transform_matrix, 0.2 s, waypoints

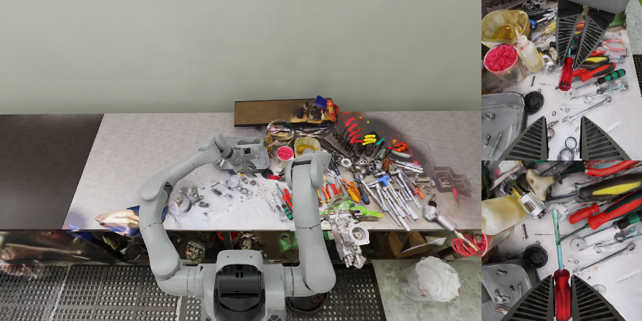R 565 -205 164, 23 31 -92, -97 13 -19, 21. L 567 -62 222, 7 -51 -86, -100 -7 -4, 44. Camera -126 -15 1429, 53 2 -84, 1 -100 -2
right matrix: -0.063 -0.972 0.227 0.565 -0.942 0.133 0.308 -0.205 -0.330 -0.195 -0.924 0.164; gripper: 0.021
left matrix: 0.038 -0.997 0.072 0.567 -0.856 -0.070 -0.512 -0.062 0.516 -0.043 -0.856 0.222; gripper: 0.044

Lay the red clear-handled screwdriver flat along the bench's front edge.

right matrix: -0.046 -0.971 0.234 0.567 -0.942 0.120 0.314 -0.190 -0.334 -0.206 -0.920 0.169; gripper: 0.000
left matrix: 0.044 -0.997 0.069 0.558 -0.853 -0.074 -0.517 -0.066 0.520 -0.036 -0.853 0.231; gripper: 0.046
